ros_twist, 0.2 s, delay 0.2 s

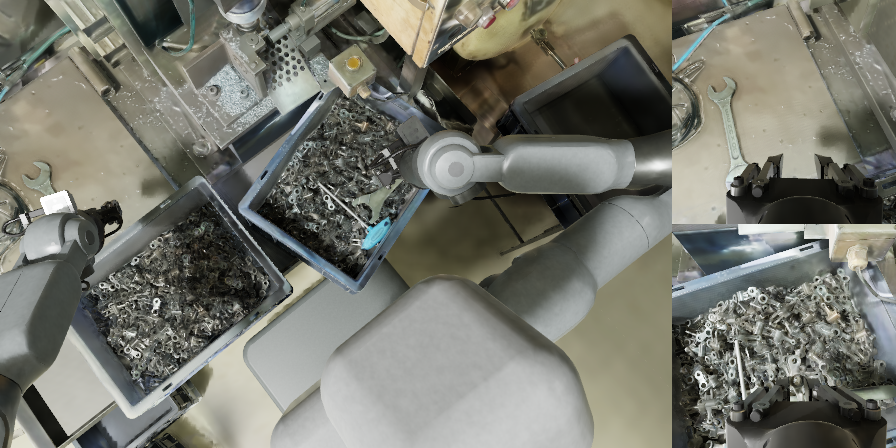R 323 -274 198, 36 7 -93, 1 -100 -7, 18. L 602 200 195, 46 -11 -88, -31 -95 -5, 38. Camera 127 -5 1252, 15 -12 -98, -63 -78 0

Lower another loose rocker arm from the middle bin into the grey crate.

right_twist: {linear: {x: -0.076, y: -0.256, z: 0.012}, angular: {x: 0.07, y: -0.03, z: -0.80}}
right_gripper: {position: 0.000}
left_twist: {linear: {x: -0.164, y: -0.226, z: -0.004}, angular: {x: 0.00, y: -0.16, z: -0.75}}
left_gripper: {position: 0.038}
